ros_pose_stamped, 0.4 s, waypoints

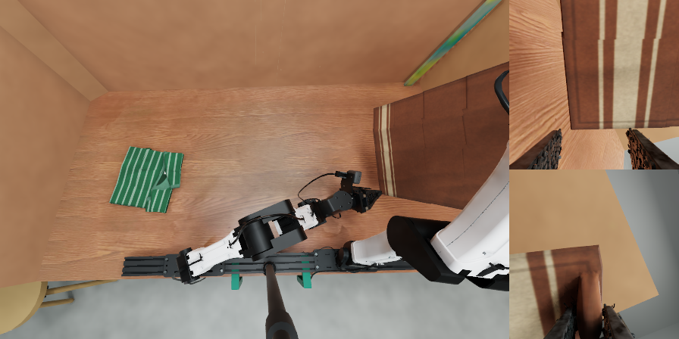R 246 -449 665, 3 -100 5, -45 3 89, 12. L 210 -358 105, 27 -96 -9, -41 -20 89, 43. Camera 67 35 782, 34 0 -94, -3 -100 -2
right_pose: {position: {x: 0.2456, y: -0.4485, z: 0.6649}, orientation: {x: 0.672, y: -0.150, z: 0.177, w: 0.703}}
right_gripper: {position: 0.0115}
left_pose: {position: {x: 0.2102, y: -0.3582, z: 0.1053}, orientation: {x: 0.735, y: -0.070, z: 0.246, w: 0.628}}
left_gripper: {position: 0.0430}

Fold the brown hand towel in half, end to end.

right_pose: {position: {x: 0.2466, y: -0.4485, z: 0.6641}, orientation: {x: 0.672, y: -0.148, z: 0.177, w: 0.703}}
right_gripper: {position: 0.0000}
left_pose: {position: {x: 0.2102, y: -0.3582, z: 0.1051}, orientation: {x: 0.735, y: -0.070, z: 0.245, w: 0.628}}
left_gripper: {position: 0.0426}
